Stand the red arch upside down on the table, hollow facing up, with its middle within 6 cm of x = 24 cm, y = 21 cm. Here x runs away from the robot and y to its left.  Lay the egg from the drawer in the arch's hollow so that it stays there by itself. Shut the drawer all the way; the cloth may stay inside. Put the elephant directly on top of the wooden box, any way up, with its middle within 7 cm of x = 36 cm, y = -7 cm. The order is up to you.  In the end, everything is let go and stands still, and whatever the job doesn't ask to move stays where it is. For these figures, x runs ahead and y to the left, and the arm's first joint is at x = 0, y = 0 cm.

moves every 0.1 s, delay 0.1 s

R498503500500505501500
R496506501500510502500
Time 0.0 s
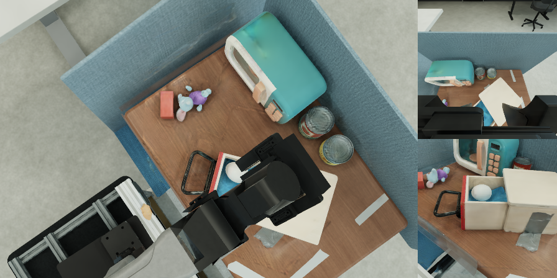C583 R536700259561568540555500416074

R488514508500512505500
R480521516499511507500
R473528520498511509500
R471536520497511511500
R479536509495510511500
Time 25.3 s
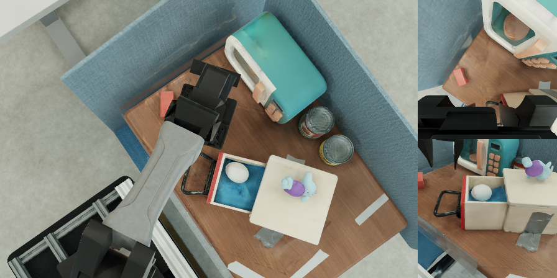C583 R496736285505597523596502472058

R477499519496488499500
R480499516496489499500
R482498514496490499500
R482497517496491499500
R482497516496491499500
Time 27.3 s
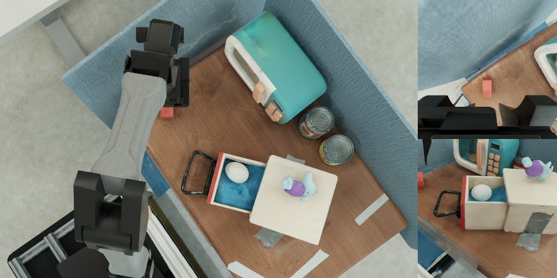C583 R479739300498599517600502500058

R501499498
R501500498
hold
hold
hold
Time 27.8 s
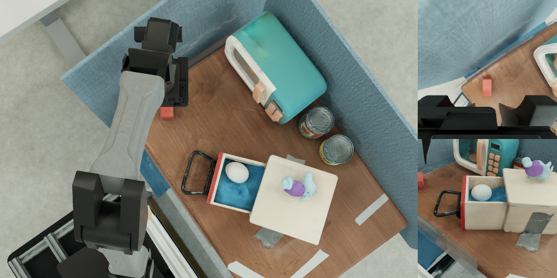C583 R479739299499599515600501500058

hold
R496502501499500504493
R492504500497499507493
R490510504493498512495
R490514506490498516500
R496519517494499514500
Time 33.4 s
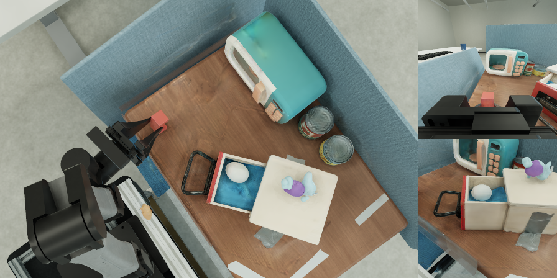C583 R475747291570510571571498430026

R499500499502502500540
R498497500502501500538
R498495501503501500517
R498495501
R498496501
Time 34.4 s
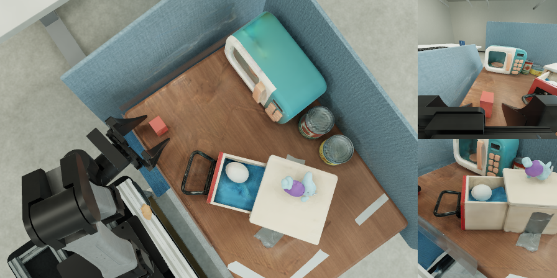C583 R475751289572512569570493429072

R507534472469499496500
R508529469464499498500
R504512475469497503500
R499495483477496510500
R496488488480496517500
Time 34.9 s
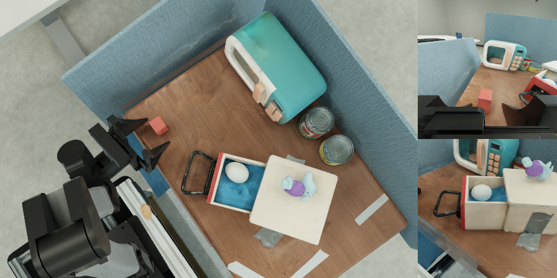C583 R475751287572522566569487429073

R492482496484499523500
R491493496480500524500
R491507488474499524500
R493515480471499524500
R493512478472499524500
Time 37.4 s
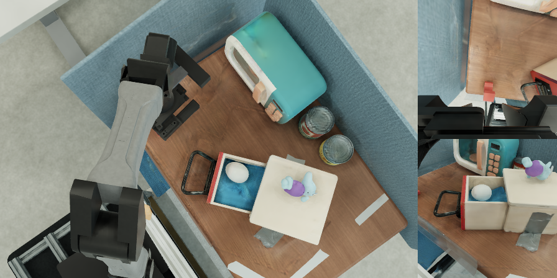C583 R472740289503600500570498429073

R498496496498501504500
R498498497498501502500
R498499498
hold
hold
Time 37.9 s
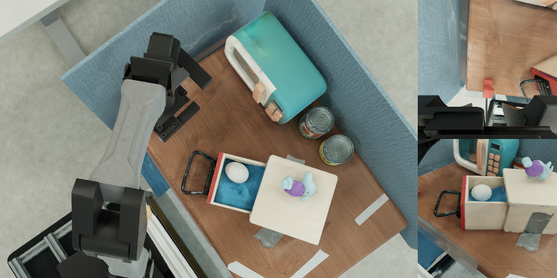C583 R472738288500600498570498428073

hold
hold
R496502499498501504500
R492504498496502508500
R494512498492504513500
R497519498488506516500
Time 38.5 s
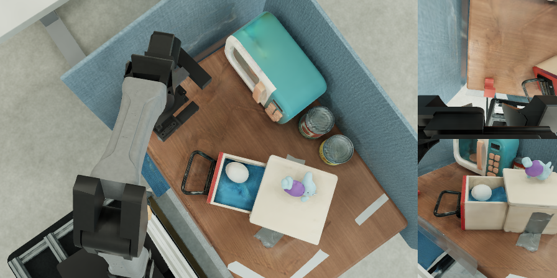C583 R470740288494600495569500428073

R501524499486508517500
R502525499486507517500
R505527502489506514500
R509529506493506511500
R506525502495504508500
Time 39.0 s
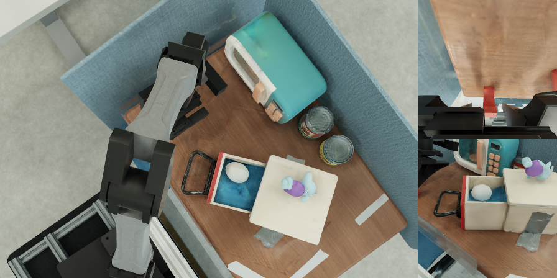C583 R473752290474594479560499420073

R502519498496502505500
R499510498499500503493
R499504500501499501493
R499502501501499501487
R500502500501499500487
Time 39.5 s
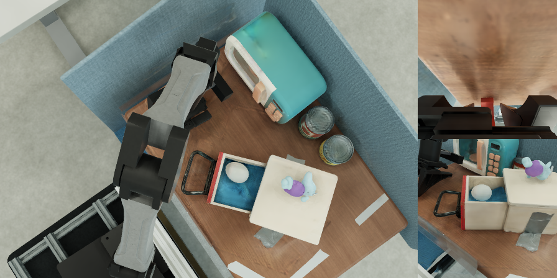C583 R474756289470592476558498419062

R500502500501499500487
R500502500501499500487
R500502500501499500487
R500502500501499500487
R500502500501500500493
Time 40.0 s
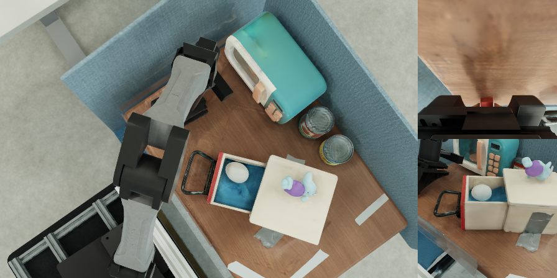C583 R474756289470592476558498419032

R500502501501500500487
R500502500501500500487
R500502500501500500493
R500502500500500499487
R500502500500500499493
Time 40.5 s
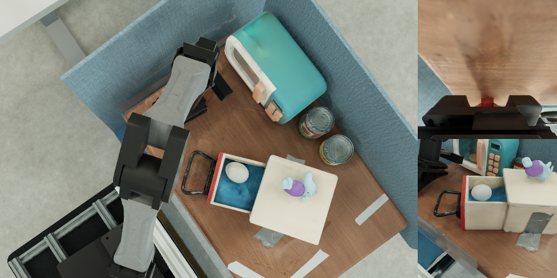C583 R474756289469592477559499419026

R500502500500500499493
R506503503503500494493
R511503506506499489490
R514498510511498483490
R517493514515496478490
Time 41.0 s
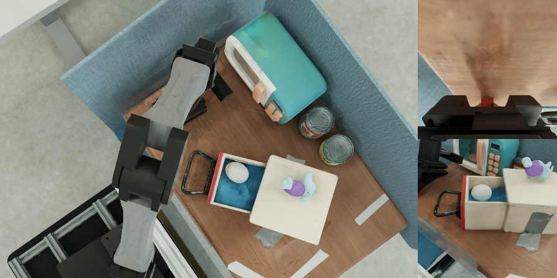C583 R473756289470593479559500419026

R520491517519495473490
R522489521521495472490
R522487523522497472490
R521485524523497473490
R519484523523498475490
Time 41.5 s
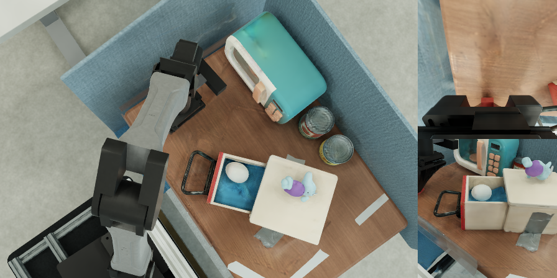C583 R477756291496600496566499425026

R518482522523498476490
R518482523523498477490
R518481524524498477490
R518480524524497477490
R518479524525496477490
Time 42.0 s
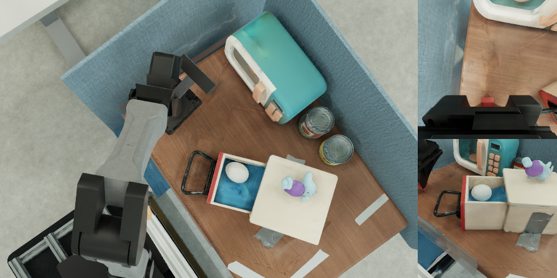C583 R481754294522595522570500429026

R518478525526496478490
R517476526526496478490
R517474526527496479490
R516473527528496479490
R515471526528496479490
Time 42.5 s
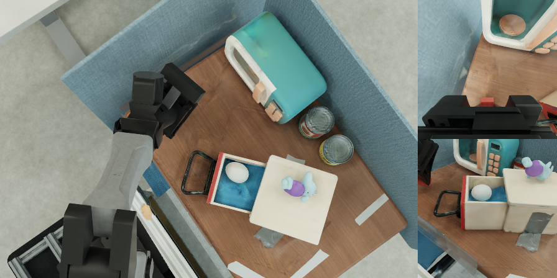C583 R484754297538581544575501434026

R514469526529497480490
R512466527530497481490
R511463527531497481490
R509459527532497482490
R507456526533497483490
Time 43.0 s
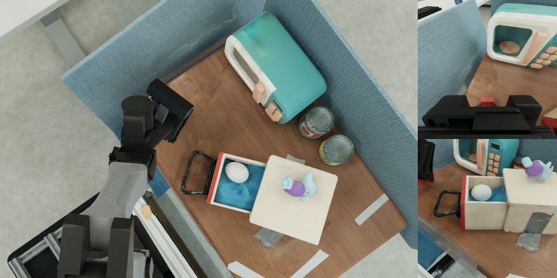C583 R487752300548558566580502440026

R506471517525498487490
R505488507515500490490
R504502500507500493490
R503501500504501495490
R503501500502501496490
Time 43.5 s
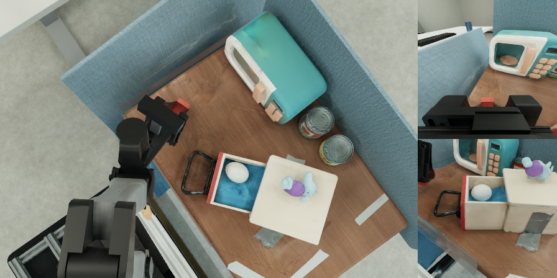C583 R488751301551538577583503444026

R502500501501501497490
R501504499
R501508497498501498490
R501508497498502499490
R501504499
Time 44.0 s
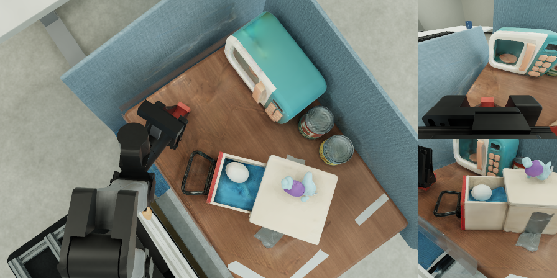C583 R488753300551538577583501444026

R501503500499502499490
R501505500
R501505500498501499490
R501505499
R501502500
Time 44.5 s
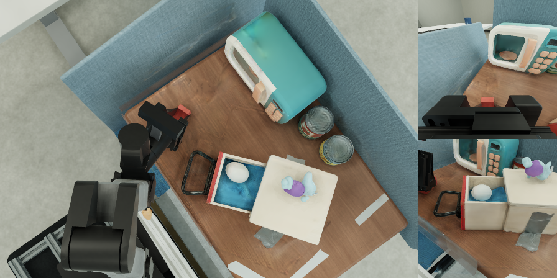C583 R488756299552539576583500444026

R501502500499501499525
R501501501499501499525
R501500502500501499518
hold
hold
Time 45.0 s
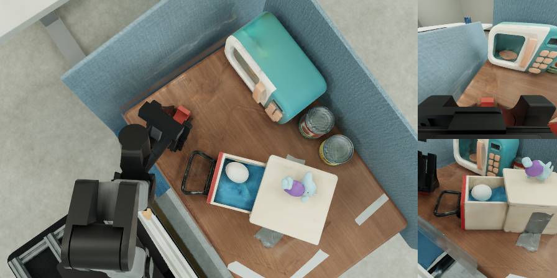C583 R488756299552539576583500444050

hold
hold
R500499502
R500499502
R500499502
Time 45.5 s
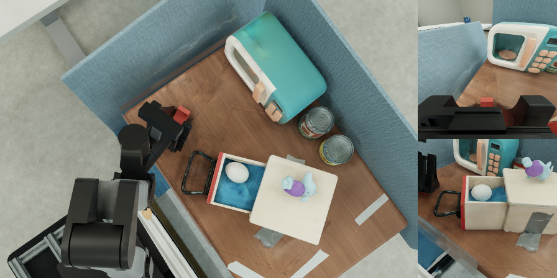C583 R489757298553539576582499443050

R500499502
R500499502
R500499502
hold
hold
hold
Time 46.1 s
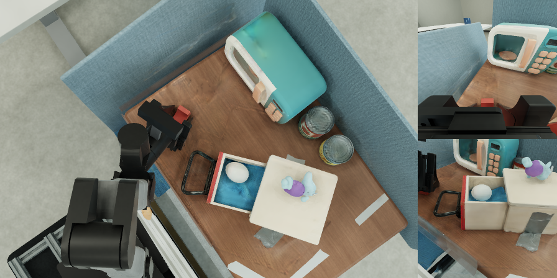C583 R489756299553538576582499443050

hold
R499513490492500501500
R498525480485500501500
R498526479484500501500
R497513479484500503500
R497503476482500504500
R498491472483503507500
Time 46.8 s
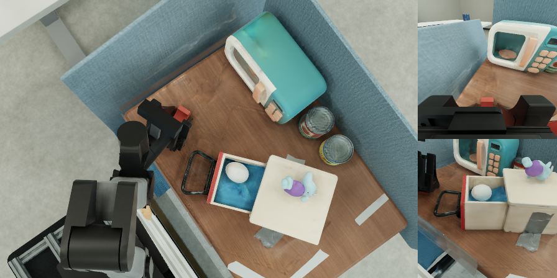C583 R489757298553542573582496443050

R499479473487506509500
R503475475491512512500
R506478473491516514500
R511485467490520516500
R514488463490522517500
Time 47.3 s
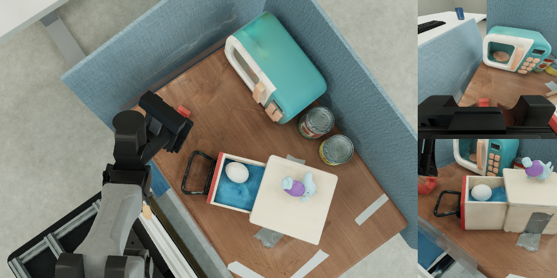C583 R490743294555554564576499435050

R515488462491524518500
R515486463494524518500
R513486466496523519500
R512487468497523520500
R509489471499521521500
